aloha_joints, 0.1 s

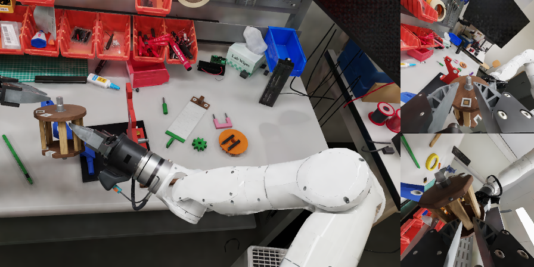R joints 30 -63 -56 -117 -10 34 -49, 430 142 251, 38 91 17, -60 10 80, 19. L joints 118 30 -105 -78 -109 28 -74, 464 217 283, 23 -91 -35, -74 -40 54, 27. Camera -15 -8 858, 60 -15 -79, 0 -98 18
[2.064, 0.525, -1.831, -1.354, -1.898, 0.492, -1.295, 0.33, 0.521, -1.094, -0.982, -2.044, -0.169, 0.586, -0.861, 0.23]

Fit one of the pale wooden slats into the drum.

[1.809, 0.453, -1.737, -1.547, -1.911, 0.625, -1.039, 0.33, 0.521, -1.094, -0.982, -2.044, -0.169, 0.586, -0.861, 0.00]
